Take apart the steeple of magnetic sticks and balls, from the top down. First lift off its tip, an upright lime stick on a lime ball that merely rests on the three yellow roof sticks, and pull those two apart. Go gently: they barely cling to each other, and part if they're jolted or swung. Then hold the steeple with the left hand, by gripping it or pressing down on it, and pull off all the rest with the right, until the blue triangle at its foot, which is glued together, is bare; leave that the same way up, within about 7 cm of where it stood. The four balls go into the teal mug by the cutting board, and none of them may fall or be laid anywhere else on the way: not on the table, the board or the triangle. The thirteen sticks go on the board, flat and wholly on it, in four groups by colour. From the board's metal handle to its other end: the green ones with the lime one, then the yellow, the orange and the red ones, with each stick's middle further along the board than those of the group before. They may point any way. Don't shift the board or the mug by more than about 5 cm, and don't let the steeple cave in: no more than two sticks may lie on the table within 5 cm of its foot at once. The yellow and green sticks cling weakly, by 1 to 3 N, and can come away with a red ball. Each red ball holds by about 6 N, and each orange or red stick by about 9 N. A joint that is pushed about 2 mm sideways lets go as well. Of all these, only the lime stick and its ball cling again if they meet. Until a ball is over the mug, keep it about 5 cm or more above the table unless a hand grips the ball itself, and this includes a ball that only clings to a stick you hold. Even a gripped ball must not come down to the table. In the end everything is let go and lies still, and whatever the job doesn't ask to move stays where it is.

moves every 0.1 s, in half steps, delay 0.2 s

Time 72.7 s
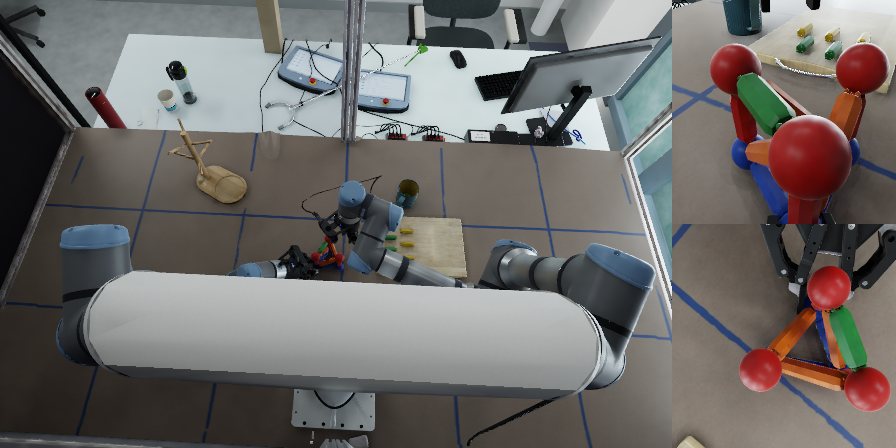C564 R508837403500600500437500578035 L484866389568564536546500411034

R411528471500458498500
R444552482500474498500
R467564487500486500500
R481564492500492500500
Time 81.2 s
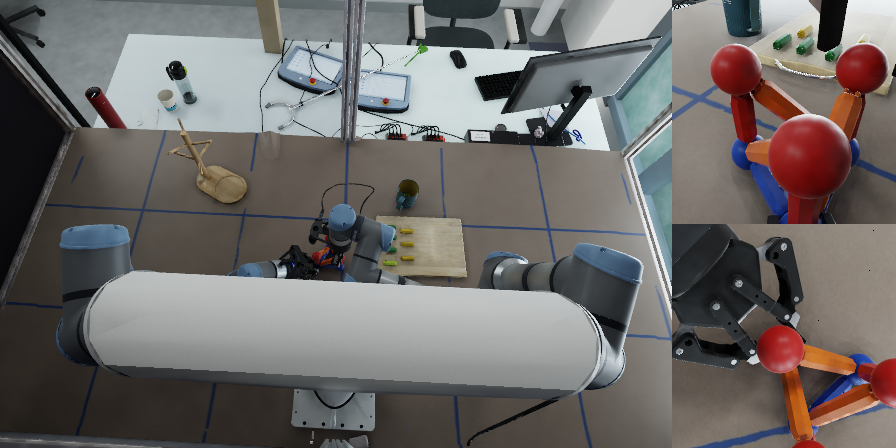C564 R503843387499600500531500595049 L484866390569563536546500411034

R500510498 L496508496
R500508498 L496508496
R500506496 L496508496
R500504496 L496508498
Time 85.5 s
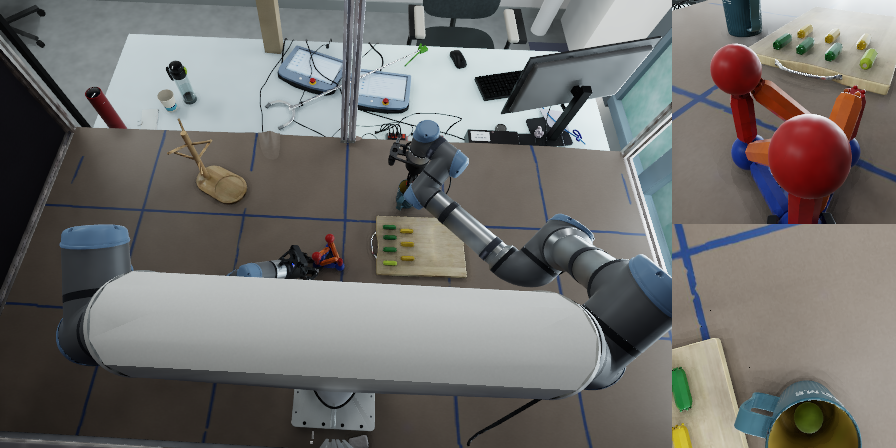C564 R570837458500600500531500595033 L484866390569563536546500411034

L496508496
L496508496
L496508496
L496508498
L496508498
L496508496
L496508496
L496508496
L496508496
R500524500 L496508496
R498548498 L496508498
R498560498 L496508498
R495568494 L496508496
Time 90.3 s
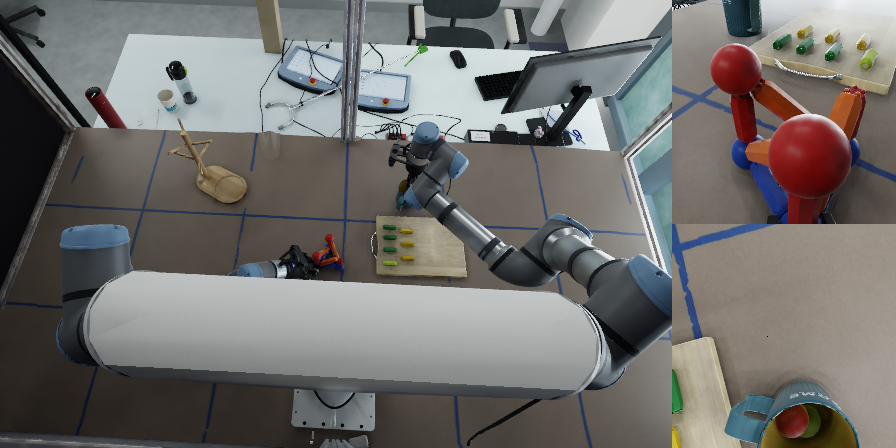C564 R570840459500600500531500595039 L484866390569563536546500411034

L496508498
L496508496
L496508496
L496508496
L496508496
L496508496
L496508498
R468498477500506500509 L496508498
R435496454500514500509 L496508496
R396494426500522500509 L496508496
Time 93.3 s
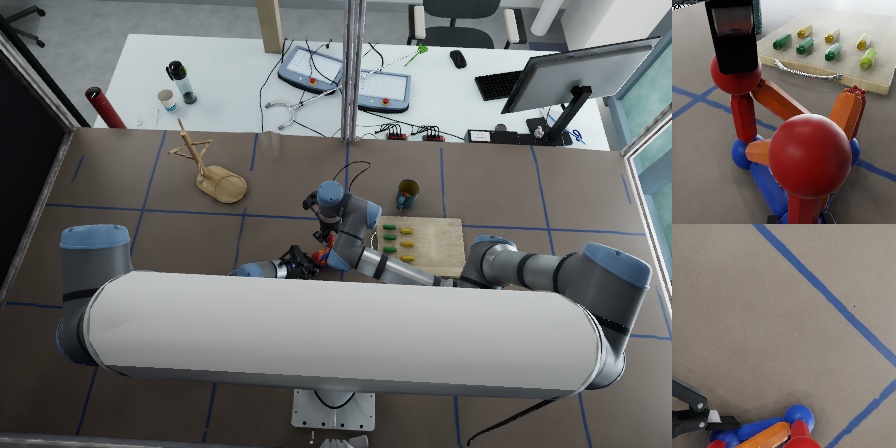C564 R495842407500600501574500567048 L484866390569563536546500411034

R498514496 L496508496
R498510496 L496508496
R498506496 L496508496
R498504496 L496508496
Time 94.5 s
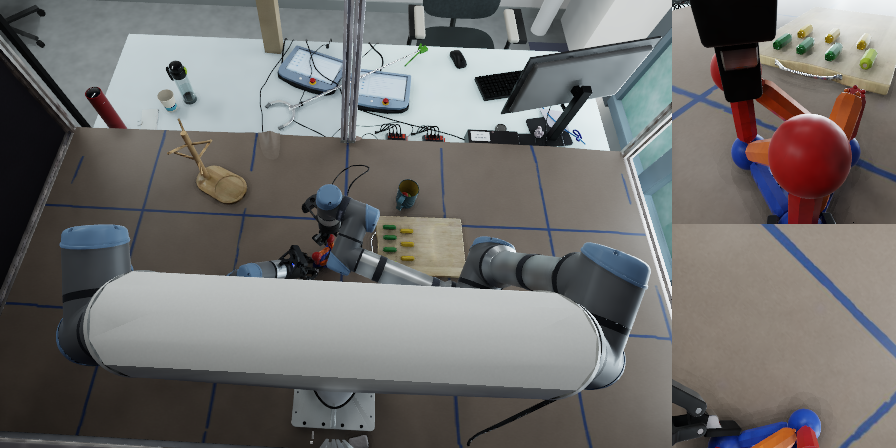C564 R494846406500600501574500567048 L484866390569563536546500411034

R500498502500500500460 L496508496
R500498502500500500460 L496508496
R500498502500500500460 L496508496
L496508496
R500498502500500500466 L496508496
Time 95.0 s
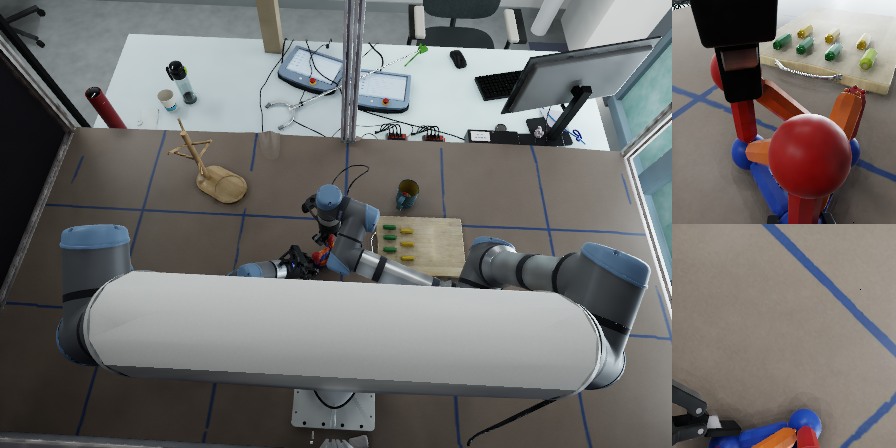C564 R494846406500600501574500567041 L484866390569563536546500411034

R500498502500500500467 L496508498
R499492506500500500467 L496508498
R495486513 L496508498
R495468513 L496508496
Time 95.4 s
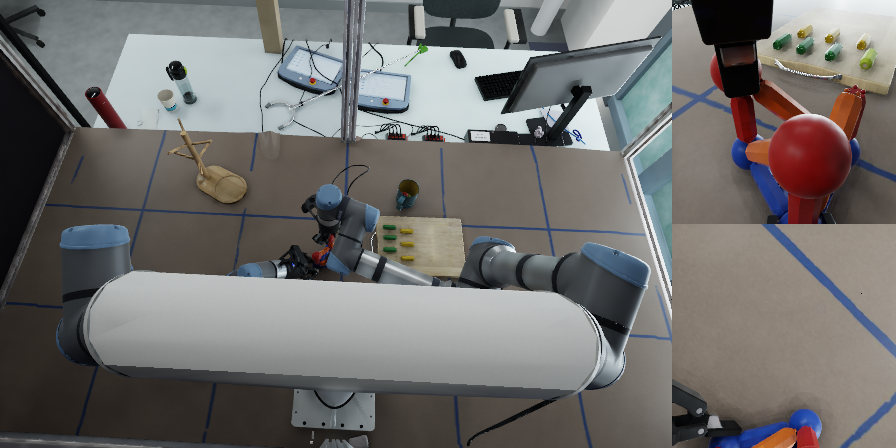C564 R494846406500600501574500567033 L484866390569563536546500411034

R495452513 L496508496
R518442522500496500490 L496508496
R541438532500494500490 L496508496
R582450558500490500490 L496508496
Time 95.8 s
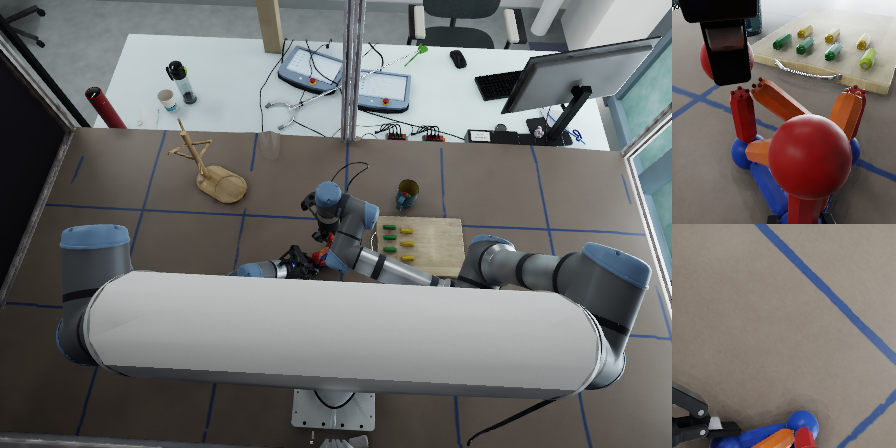C564 R494843407500600500574500567033 L484866390569563536546500411034

R619464580500486500490 L496508496
R651480601500484500490 L496508498
R673490615500484500490 L496508498
R686498624500484500490 L496508496
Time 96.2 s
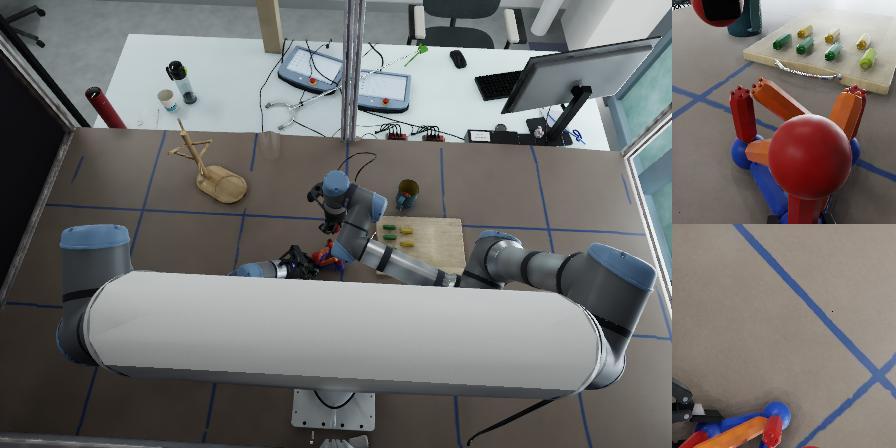C564 R502836413500600500571500570033 L484866390569563536546500411034

R692502627500482500490 L496508496
R694504629500482500490 L496508496
R696506629500482500490 L496508496
R696508629500482500490 L496508496
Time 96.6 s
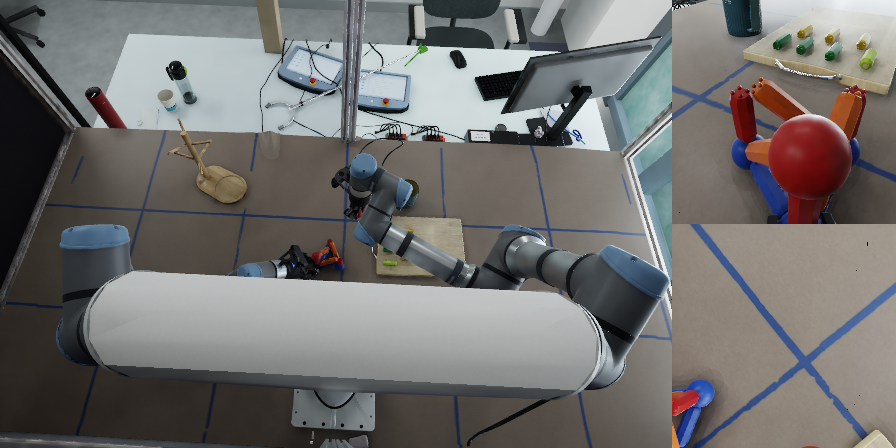C564 R522835428500600500566500575033 L484866390569563536546500411034

R696508629500482500490 L496508496
R685508622500484500490 L496508498
R677506615500484500490 L496508496
R648506595500488500490 L496508496
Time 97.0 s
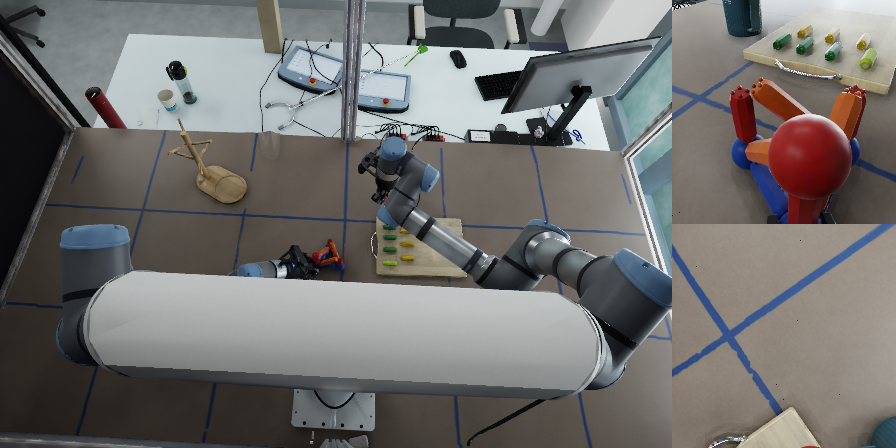C564 R548836445500600500559500580033 L484866390569563536546500411034

R623506578500490500490 L496508496
R588504555500494500490 L496508496
R562504538 L496508496
R538504522 L496508498
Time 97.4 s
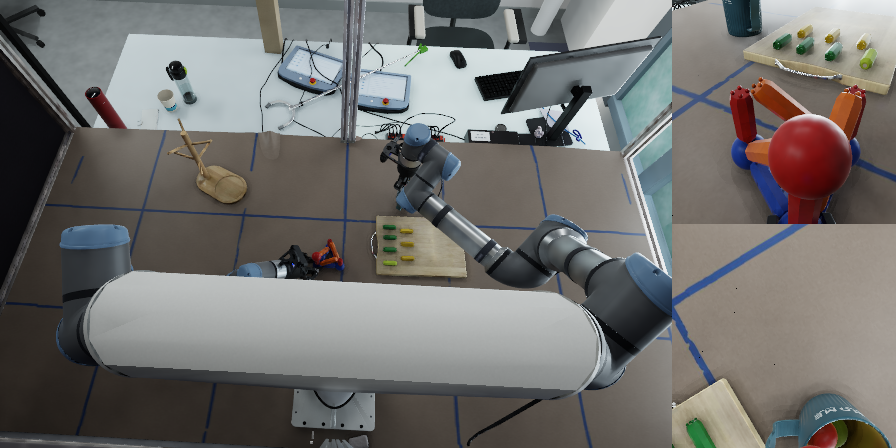C564 R563836455499600500556500583033 L484866390569563536546500411034

R523504512 L496508496
R515504505 L496508496
R510502503 L496508496
R506502501 L496508496
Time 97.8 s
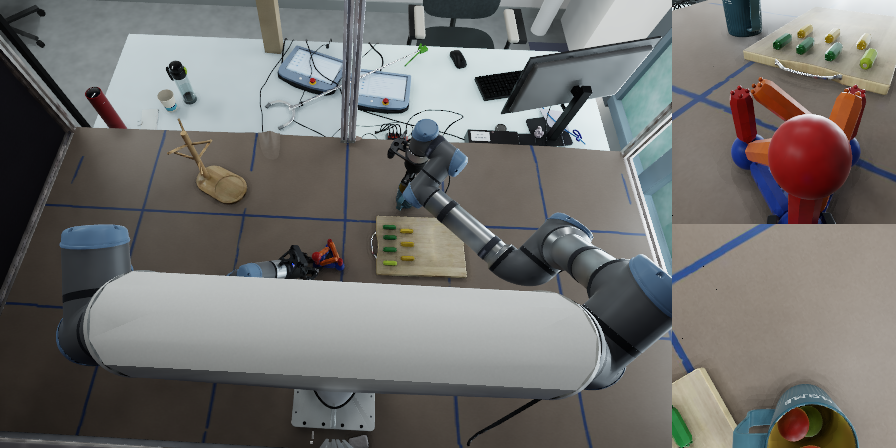C564 R569836459499600500555500584033 L484866390569563536546500411034

R504502500 L496508496
L496508496
L496508496
L496508496
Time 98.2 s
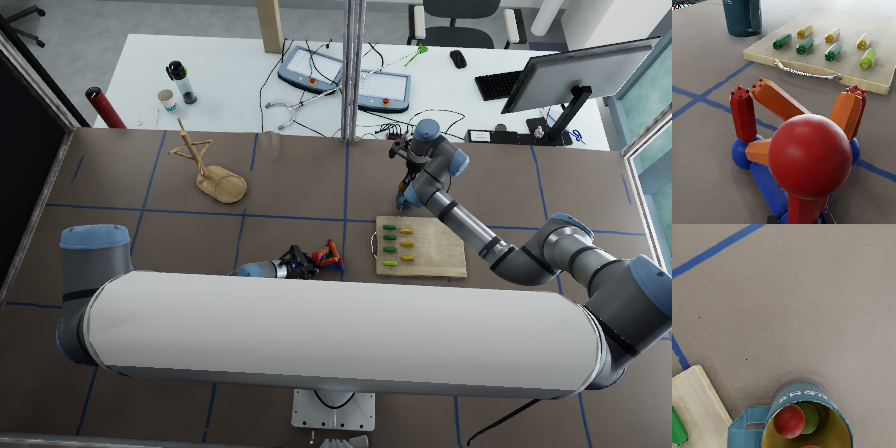C564 R570837459499600500555500584033 L484866390569563536546500411034

L496508496
L496508498
L496508496
L496508496
L496508496
L496508496
R498520500 L496508496
R496540502 L496508496
R496552502 L496508496
R496556502 L496508496
R496552500 L496508496
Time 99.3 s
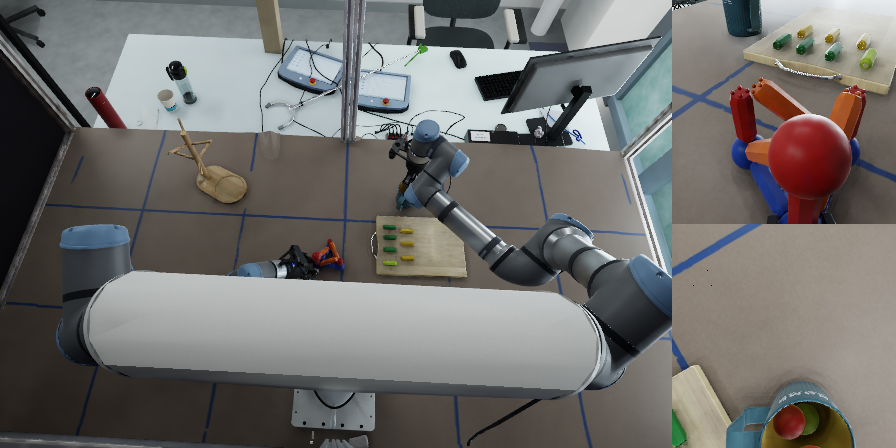C564 R570838459499600500555500584033 L484866390569563536546500411034

R498548500 L496508496
R498538500 L496508496
R498530500 L496508498
R498520500 L496508496
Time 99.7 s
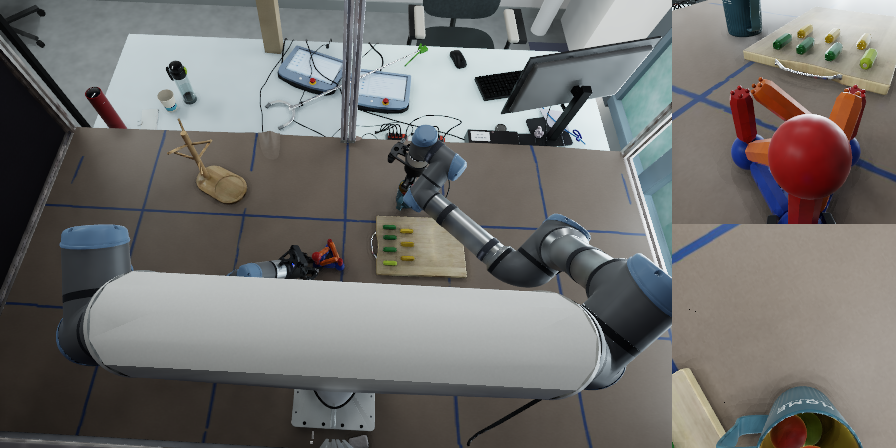C564 R570845459499600500555500584033 L484866390569563536546500411034

R498512500 L496508496
R498506500 L496508496
L496508496
L496508496
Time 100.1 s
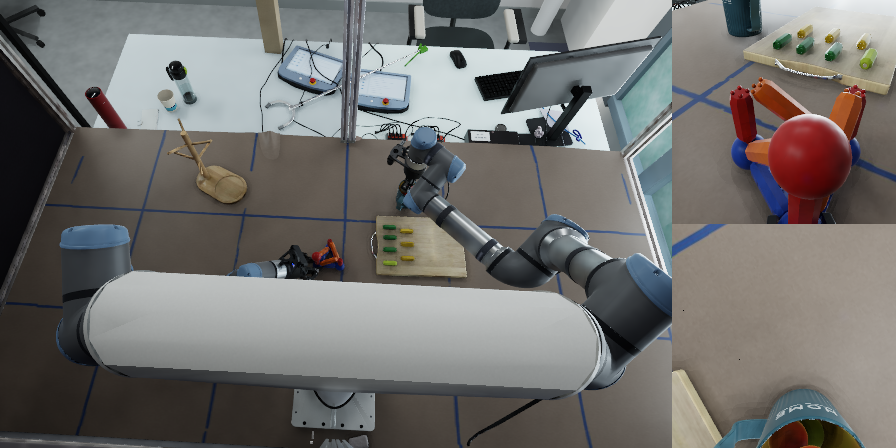C564 R570847459499600500555500584033 L484866390569563536546500411034

L496508496
L496508496
L496508496
L496508498
L496508496
L496508496
L496508496
L496508496
R502500500500498500514 L496508496
R502500500500498500506 L496508496
R500500500500498500506 L496508496
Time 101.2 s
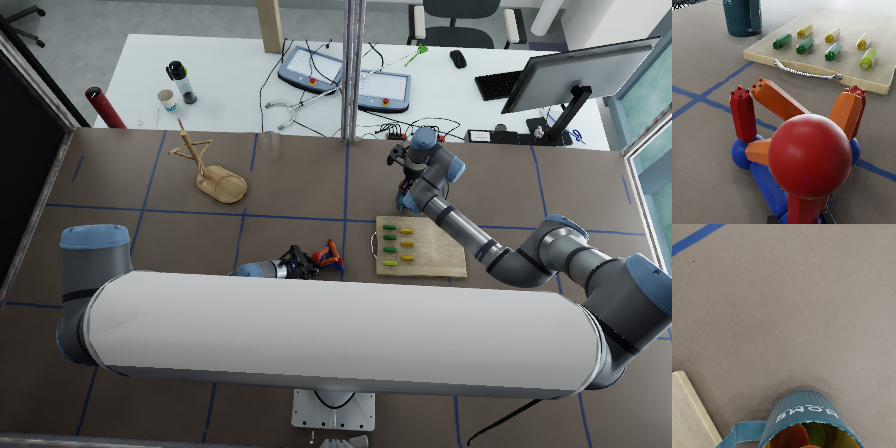C564 R569848459499600500555500584033 L484866390569563536546500411034

R502500500500500500506 L496508496
R502480500 L496508496
R502460500 L496508496
R502450500 L496508496
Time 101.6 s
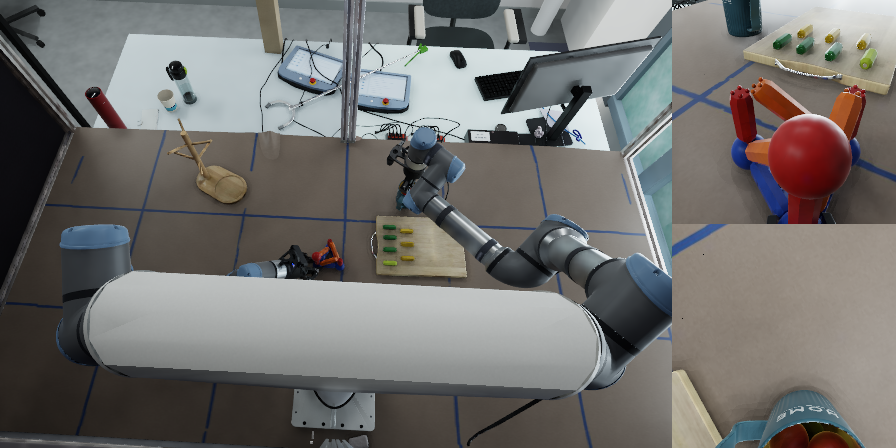C564 R569848459499600500554500584039 L484866390569563536546500411034

R504446502 L496508496
R504456502 L496508496
R504468502 L496508496
R504480502 L496508496
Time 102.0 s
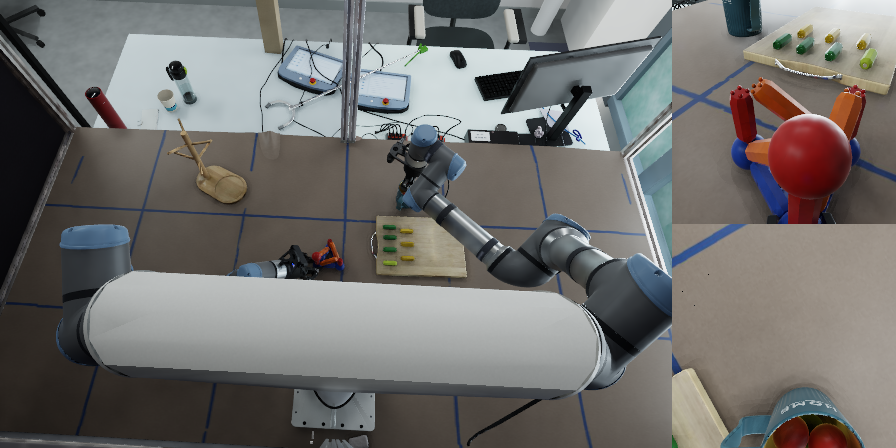C564 R569843459499600500554500584039 L484866390569563536546500411034

R504488504 L496508496
R504494504 L496508496
R504496504 L496506498
R502498502 L496508496
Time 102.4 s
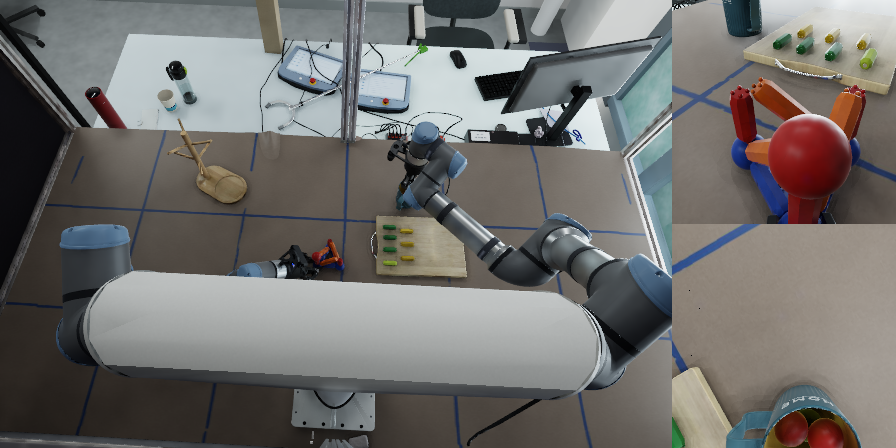C564 R569840459499600500554500584039 L484866390569563536546500411034

L496508496
L496508496
L496508496
L496508496
L496506496
L496506496
L496506496
L496508496
R467498473500488502510 L496508496
R434496446500476504510 L496508496
R397496414501462506510 L496506496
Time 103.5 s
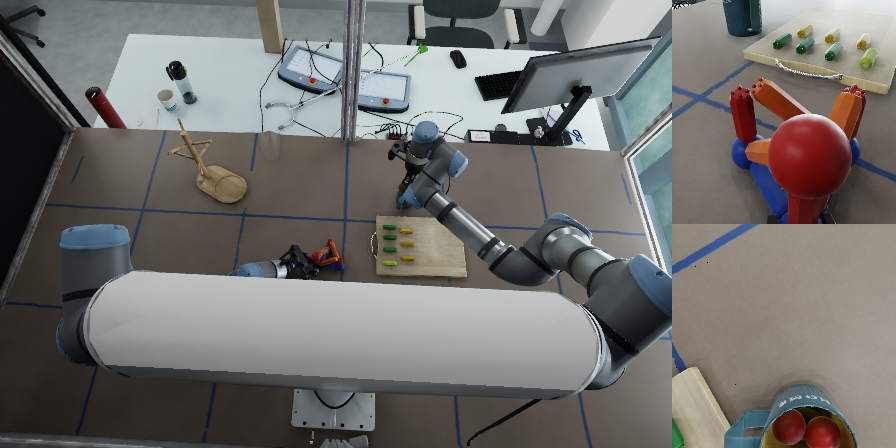C564 R569839459499600500555500584039 L484866390568564536546500411034

R370496391501454508509 L496506496
R348494373501446510500 L496506496
R335494360499442512500 L496508496
R326492353499438512500 L496508496
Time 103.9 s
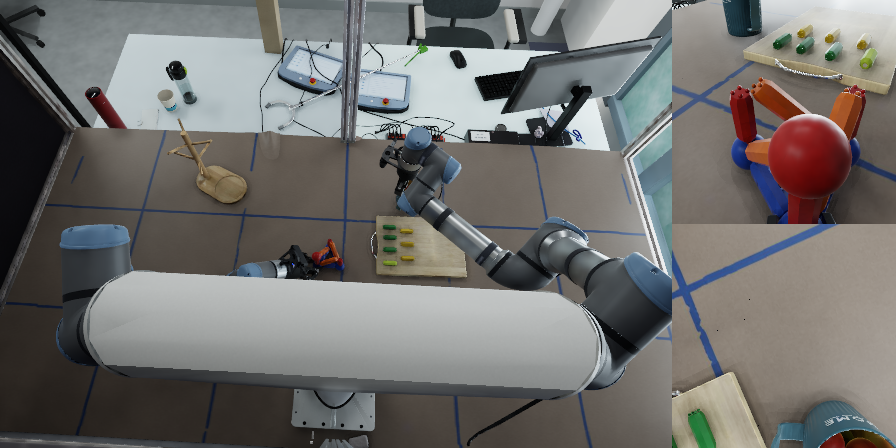C564 R559839451497600501543501590049 L484866390568564536546500411034

R322492347499436514500 L496508496
R319492346499436514500 L496506496
R315490344501436514500 L496506496
R313488344501434514500 L496506496
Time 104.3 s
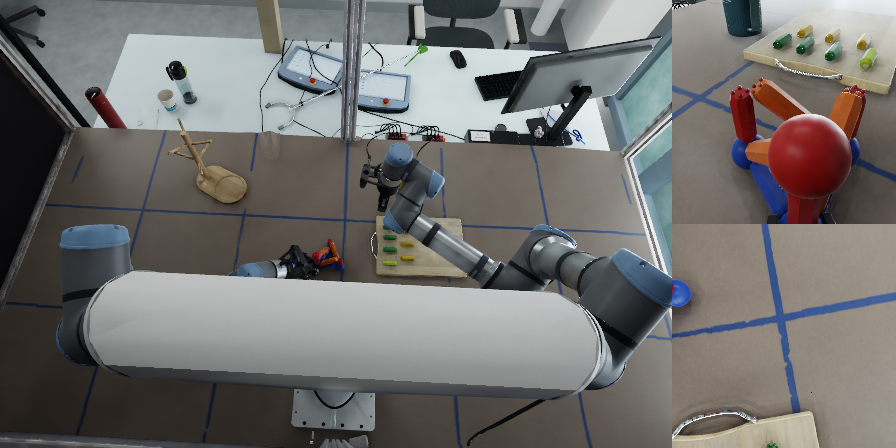C564 R539838434492600499520502598049 L484866390568564536546500411034

R313488344501434514500 L496506496
R313488344501434514500 L496508496
R315488344501434514500 L496508496
R324492353501438512500 L496508496
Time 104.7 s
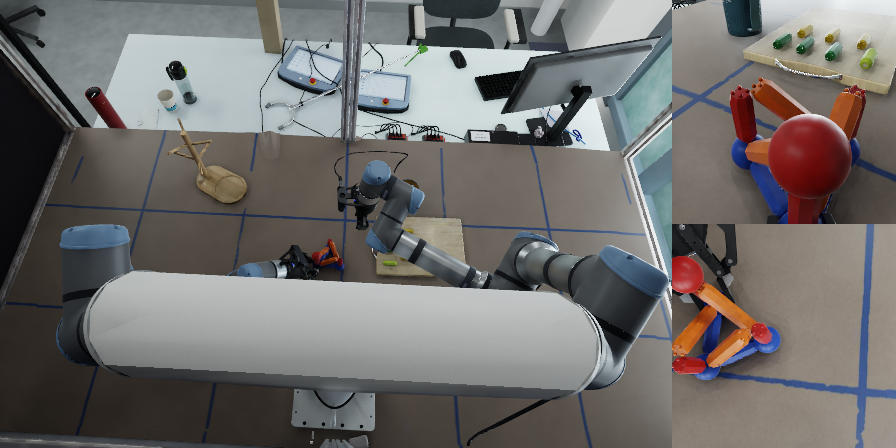C564 R517837416487599497493502600049 L484866390568564536546500411034

R335494360501442512500 L496506496
R361510384499452510500 L496506496
R388524405499462508500 L496506496
R419540434498474504500 L496506496
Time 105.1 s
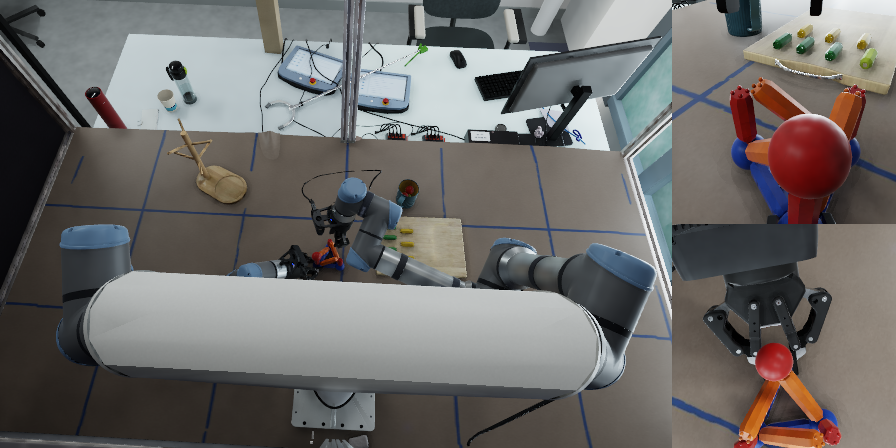C564 R496836399483598493467501594049 L484866390568564536546500411034

R443550456500484502500 L496508496
R463552472500492502500 L496508496
R476550482 L496508496
R483540488 L496506496
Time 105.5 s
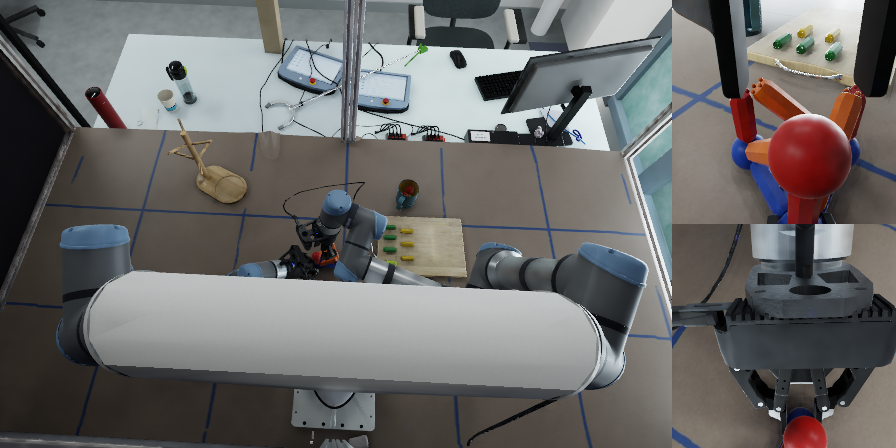C564 R485840390481598491456500590048 L484866390568564536546500411034

R489530491 L496506496
R491520495 L496506496
R493512495 L496506496
R496508496 L496506496
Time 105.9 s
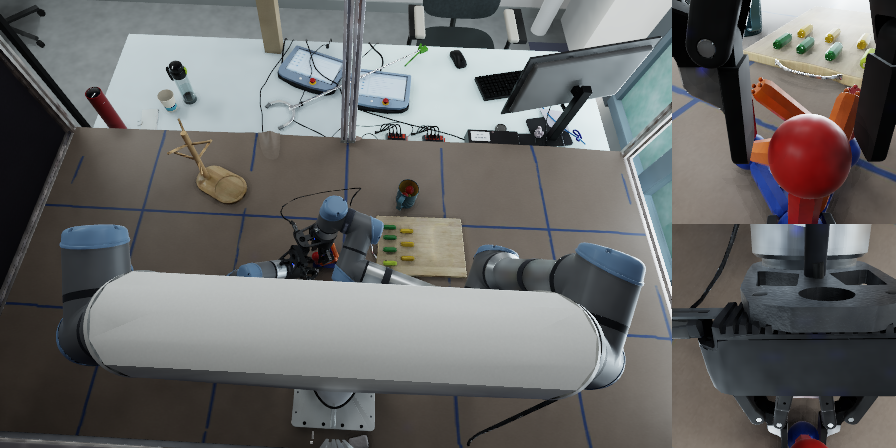C564 R483845388481598491455500589048 L484866390568564536546500411034

R496504496 L496508496
R498502496 L496508496
R498502496 L496508496
L496506496
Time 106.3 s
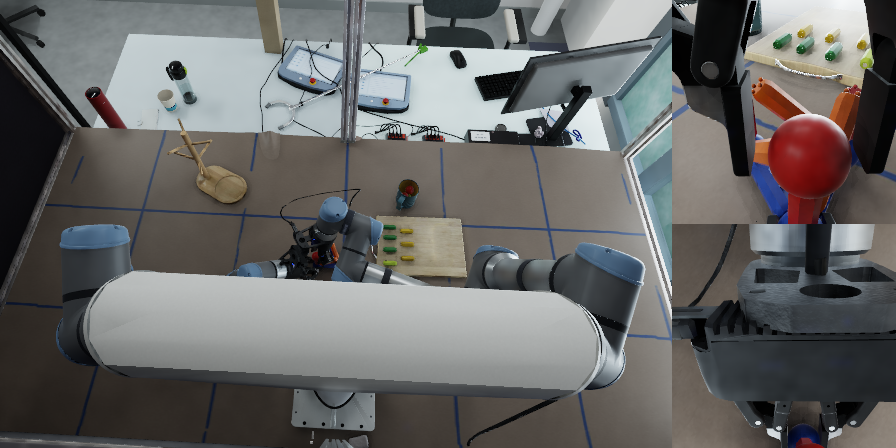C564 R483846388481598491455500589048 L484866390568564536546500411034

L496506496
L496506496
L496506496
L496506496
L496506496
L496508496
R500498502500500500460 L496506496
R500498502500500500460 L496508496
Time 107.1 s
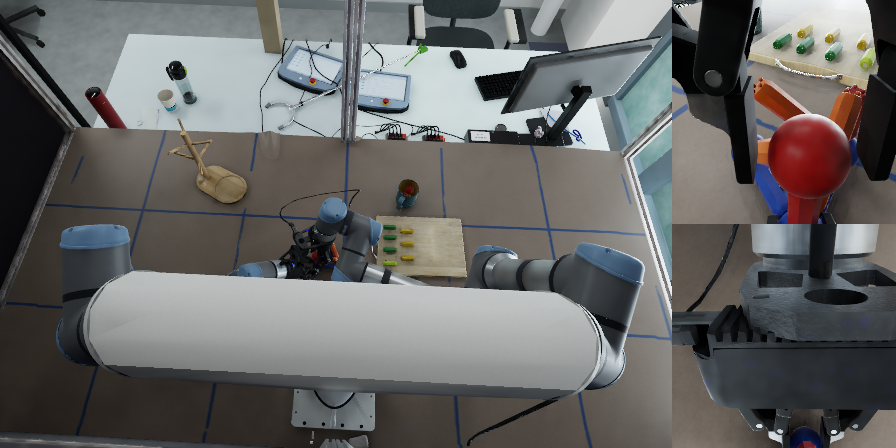C564 R482846388481598491455500589048 L484866390568564536546500411034

R500498502500500500460 L496506496
L496506496
R500498502500500500466 L496506496
R500498502500500500466 L496506496
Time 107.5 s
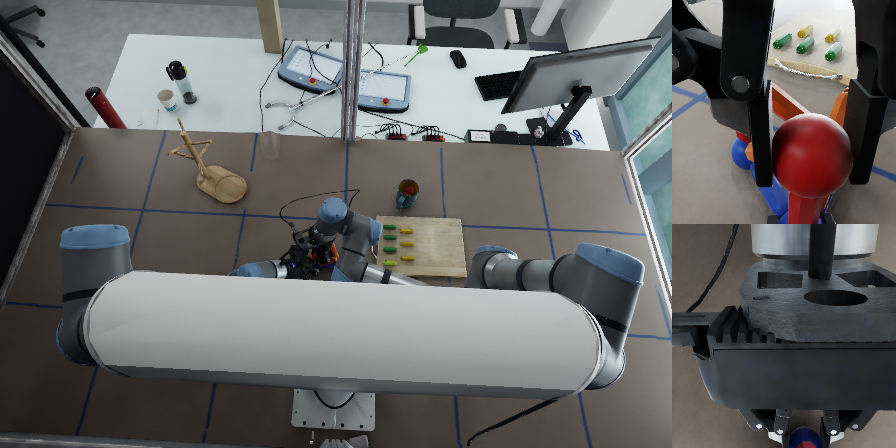C564 R482846388481598491455500589034 L484866390568564536546500411034

R498492496500500500466 L496506496
R493484491 L496506496
R493464491 L496506496
R493444493 L496506496
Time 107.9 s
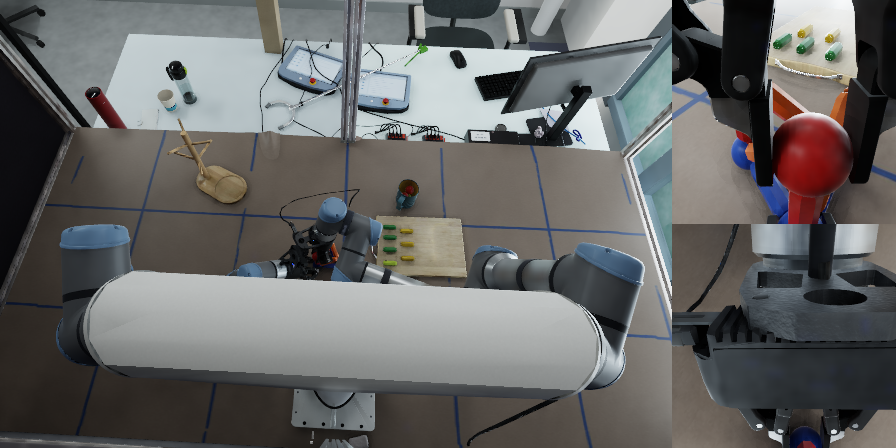C564 R482846388481598490455500589033 L484866390568564536546500411034

R520438514502502498490 L496506496
R548438537502504496490 L496506496
R592452575503506492490 L496506496
R627468602503508490490 L496506496
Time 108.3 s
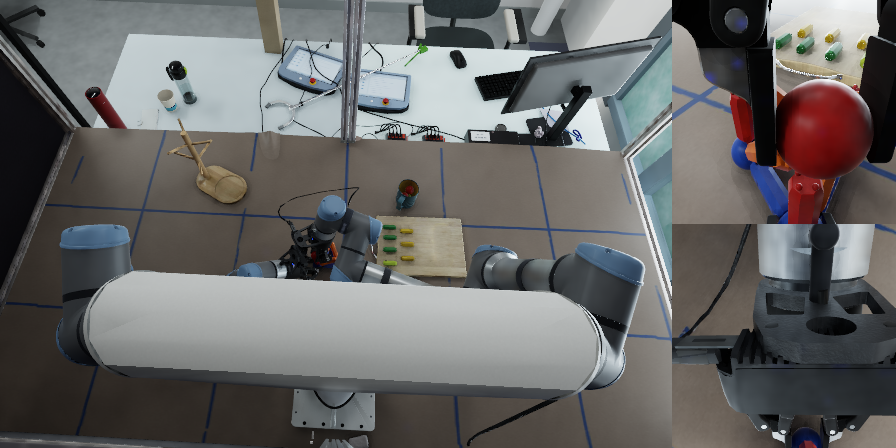C564 R482840387481598491455500589033 L484866390568564536546500411034

R656484625505510489490 L496506496
R673494639505510489490 L496506496
R684500646505510489490 L496506496
R688502650505510487490 L496506498
